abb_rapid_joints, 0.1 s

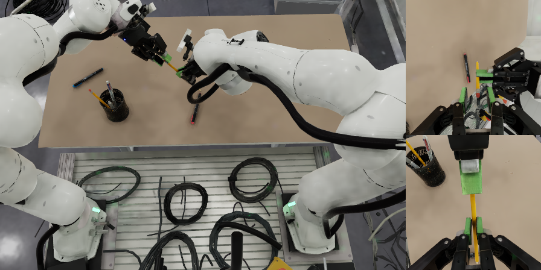R joints 14 -4 33 -136 78 162 -91, 422 34 143, 24 66 -71, 94 -34 0, 6. L joints -23 -2 3 -123 -48 112 23, 441 89 184, -24 -66 -71, -23 -67 70, 32. Camera -227 -4 1049, 41 -3 -91, -3 -100 1
T_ROB_R: MoveAbsJ [13.7,-3.6,32.9,-135.5,77.5,161.9,-91.4], vmax, fine, tool0;
T_ROB_R: g_MoveTo 6.4;
T_ROB_L: MoveAbsJ [-22.6,-1.7,3.5,-123.3,-48.4,111.5,23.4], vmax, fine, tool0;
T_ROB_L: g_MoveTo 31.9;

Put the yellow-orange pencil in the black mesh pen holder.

T_ROB_R: g_MoveTo 0.0;
T_ROB_L: MoveAbsJ [-23.0,-1.4,3.0,-123.8,-48.9,112.9,23.7], vmax, fine, tool0;
T_ROB_L: g_MoveTo 32.4;
